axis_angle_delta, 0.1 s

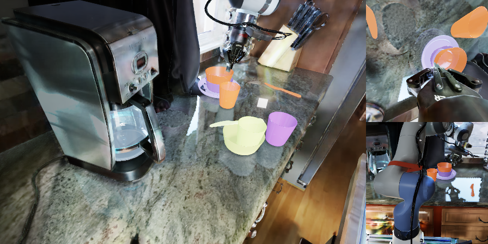R 665 -228 81, 4 26 -96, 24 93 27, 2. Camera 257 546 422, 53 -60 -60, -75 -66 1

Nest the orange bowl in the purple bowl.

position: 0.2 -0.1 -2.0; rotation: -0.56 -0.73 0.38 1.5; gripper: 0.0
